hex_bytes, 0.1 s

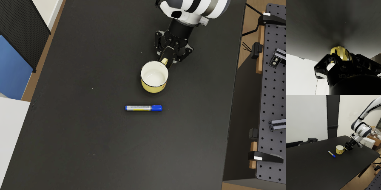R 78 938 416, -34 77 -55, 85 0 -52, 40. Camera 989, 0 95 30, 100 0 0

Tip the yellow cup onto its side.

7FB7FC8018008008008CE
